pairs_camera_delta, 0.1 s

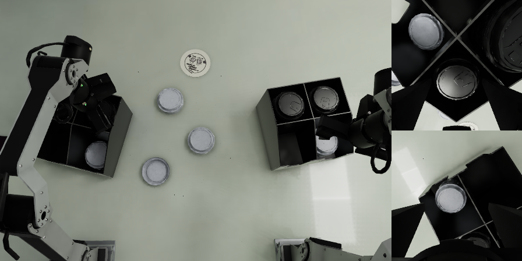R 341 30 667, -1 24 97, -93 -35 8, 87. L -260 -51 754, 0 24 97, -52 -83 20, 86. Camera 856, 1 -23 -97

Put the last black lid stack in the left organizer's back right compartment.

R: rotation rx=+0.0 ry=+0.0 rz=-0.1 grip=+1 | L: position x=+0 y=-4 z=-15 rotation rx=-0.1 ry=+0.0 rz=+0.0 grip=+2
